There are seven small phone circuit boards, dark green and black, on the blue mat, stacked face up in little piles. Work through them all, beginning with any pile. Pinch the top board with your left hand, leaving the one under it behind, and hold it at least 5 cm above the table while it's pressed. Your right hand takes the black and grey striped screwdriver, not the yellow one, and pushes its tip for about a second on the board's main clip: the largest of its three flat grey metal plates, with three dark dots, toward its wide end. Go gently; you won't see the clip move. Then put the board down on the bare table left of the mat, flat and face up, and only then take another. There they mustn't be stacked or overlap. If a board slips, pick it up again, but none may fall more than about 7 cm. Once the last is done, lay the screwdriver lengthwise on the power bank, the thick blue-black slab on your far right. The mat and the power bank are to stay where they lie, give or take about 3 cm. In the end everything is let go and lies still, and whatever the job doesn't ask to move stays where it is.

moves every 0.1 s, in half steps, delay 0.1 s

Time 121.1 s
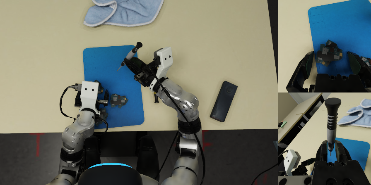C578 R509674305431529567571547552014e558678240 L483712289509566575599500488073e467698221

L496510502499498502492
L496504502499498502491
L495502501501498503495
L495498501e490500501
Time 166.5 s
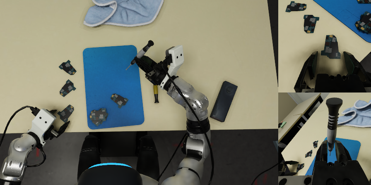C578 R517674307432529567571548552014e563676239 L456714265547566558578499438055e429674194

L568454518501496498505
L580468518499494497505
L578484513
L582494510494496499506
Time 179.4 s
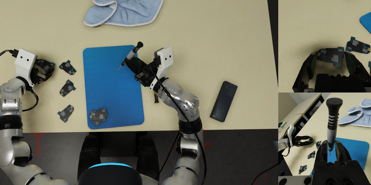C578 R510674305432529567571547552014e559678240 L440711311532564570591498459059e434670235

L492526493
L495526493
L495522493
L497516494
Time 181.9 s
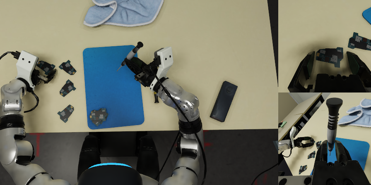C578 R510674305432529567571547552014e559678240 L439715310532565569591499458069e435671236

hold
hold
L500498500
L500496500
L498486499
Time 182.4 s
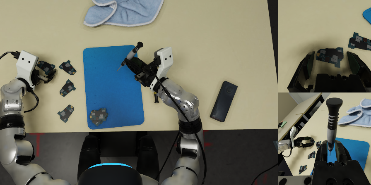C578 R509674305432529567571547552014e559678240 L439715311532565569591499458069e435671236

L497478501
L518462485501510498500
L543446474504520498500
L565442463507534495500
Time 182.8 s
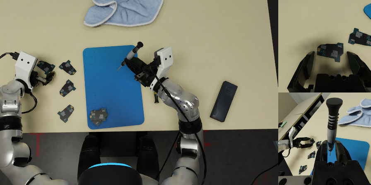C578 R509674305432529567571547552014e559678240 L438714307531569565590500457070e433670234

L579444462508540493500
L566454473509534492500
L566458469509534492492
L568462465511536493492
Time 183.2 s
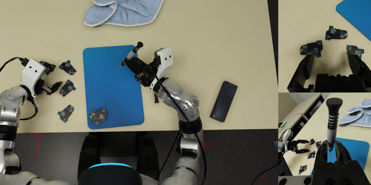C578 R509674305432529567571547552014e559678240 L448710299543570557581498441069e429667228

L561464470510534494495
L565462471511536493493
L568466463510538494494
L558472464509532496500
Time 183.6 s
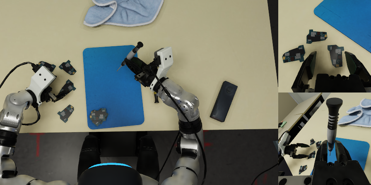C578 R509674305432529567571547552014e559678240 L457708291554569548568497427059e427666225

L562472464508534493493
L565474459508536493493
L558476464508534493500
L560480460507534495500
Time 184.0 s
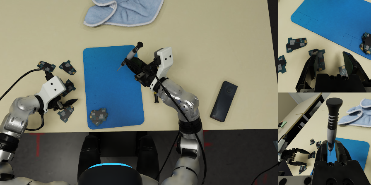C578 R509674305432529567571547552014e559678240 L467707283564568537553496415051e426665223

L563482458507538495500
L556484463506534497500
L554486462506534497500
L557486461507534495500
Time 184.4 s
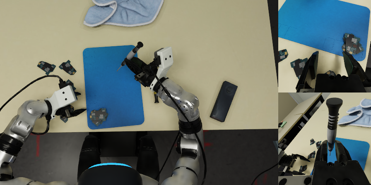C578 R509674305432529567571547552014e559678240 L475707275570567524536495407051e426665223

L557488461507534495500
L538486478509522496500
L532490484509514496500
L529492486507510495500
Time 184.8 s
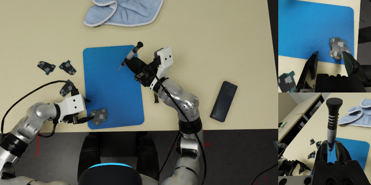C578 R509674305432529567571547552014e559678240 L482707269573567514523495403051e427666224

L530494485507508495500
L526494487505508496500
L524494491505506496500
L522494494506506497500
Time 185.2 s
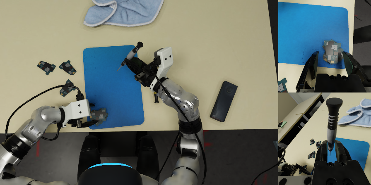C578 R509674305432529567571547552014e559678240 L485709266574567511519496402051e427667223

L517490498506504497500
L512494500506504497500
L510498503505502496500
L509500505506504494500
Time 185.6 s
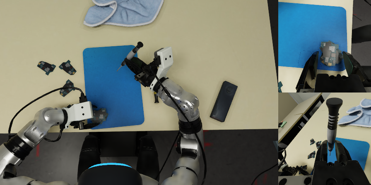C578 R509674305432529567571547552014e559678240 L487710264573567510517496402051e427668224

L508496507506502494500
L506492506507502495500
L507486504506502497500
L509486505506502497500
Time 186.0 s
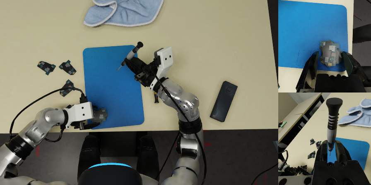C578 R509674305432529567571547552014e559678240 L487712264574567510518496402051e427669223

L509484505505504496500
L508484507506502494500
L506486506505502496500
L504492505
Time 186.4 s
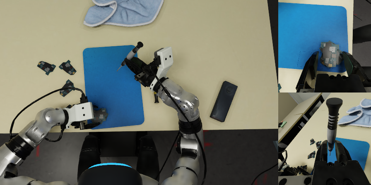C578 R509674305432529567571547552014e559678240 L488711264574567511517497401051e427669224

L502496501
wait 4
L502504501
L503508499
L503514499500502500493
L498518499500502500493
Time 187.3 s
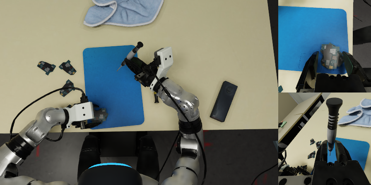C578 R509674305432529567571547552014e559678240 L489710265575565511516498401050e428669224

L497520501499500502492
L497516498499500502495
L498512499499500502493
L498508499499500502495
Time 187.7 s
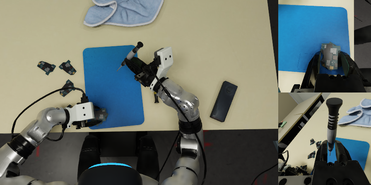C578 R509674305432529567571547552014e559678240 L489712265575565511516498401040e428670224

L498508499
L499506497
L498506499
L498504499
L498504499500500500483
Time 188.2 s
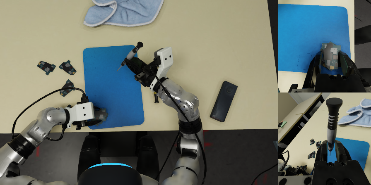C578 R509674305432529567571547552014e559678240 L489712265575565511516498401037e428670224

L498504499500500500483
L498504499500500500485
L499504497499500502485
L499504497499498502485
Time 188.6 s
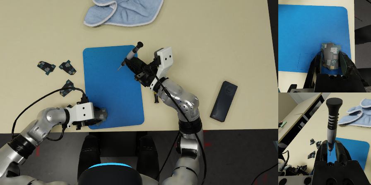C578 R509674305432529567571547552014e559678240 L489712265576564511516499401035e428671224

L499502497
hold
R478504499 L499488506
R456506496 L498472515
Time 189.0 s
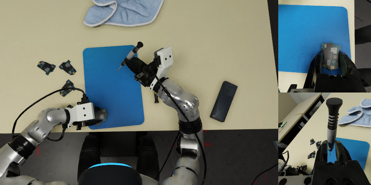C578 R509674305432529567571547552014e558678240 L489712265575565511516499401035e428670224

R447514488 L501462542500488500490
R453516485 L507452564502476497490
R472514489 L508462555502478497490
R487508495 L505468560502474497490
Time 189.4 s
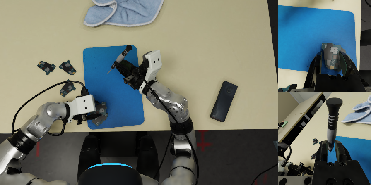C578 R501676303431528566570548552014e554681240 L489708271573567516523498403035e429670227

R498504499 L507470573502470497490
L507472564502474497490
L503476559502474497490
L502478557504474498490
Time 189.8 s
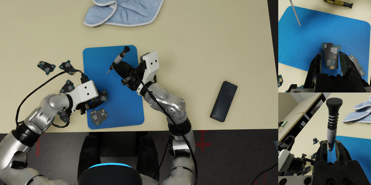C578 R500677303431529567571548552014e553682240 L489705281569567526537497407035e432670232

L507474560505476496490
L504476549504480498490
L502476540504484498490
L503474534504486498490
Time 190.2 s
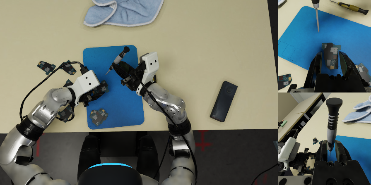C578 R500677303431529567571547552014e553682239 L490704288566567534548498412035e435671236

L504474533505488496490
L506474529505490496490
L506474526505492496490
L506474526505492496490
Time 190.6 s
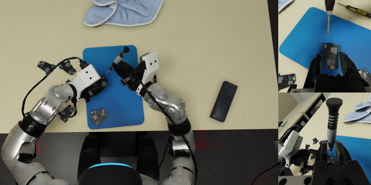C578 R500677303431529567571547552014e553682239 L490703293562568539555497416035e437671238

L506474526506492497490
L507476525506492497490
L506476517507496495490
L506478513506498494490
